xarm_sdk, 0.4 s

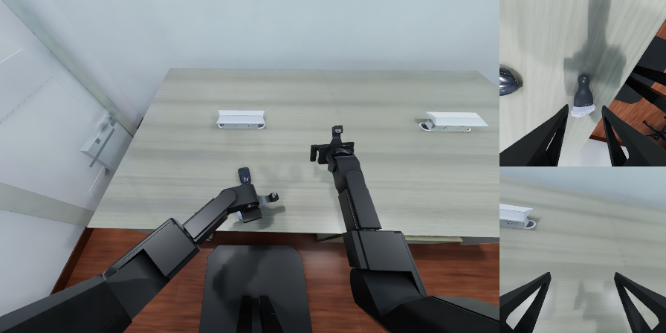R 611 -278 172, 84 -11 -53, -2 -99 16, 99. L 383 30 58, 2 -3 -100, -96 -28 -1, 52. Base. Camera 219 27 679, 51 0 -86, 0 -100 0
right.set_servo_cartesian([611.0, -277.9, 172.3, 163.6, -56.3, 12.3])
right.set_gripper_position(841)
left.set_servo_cartesian([383.4, 29.9, 57.8, -179.6, -2.1, -74.0])
left.set_gripper_position(442)
base.move(0.0, 0.0, 0.0)

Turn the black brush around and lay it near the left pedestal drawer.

left.set_servo_cartesian([384.2, 33.0, 20.8, -179.4, -1.3, -74.5])
left.set_gripper_position(424)
base.move(-0.1, 0.0, 0.0)
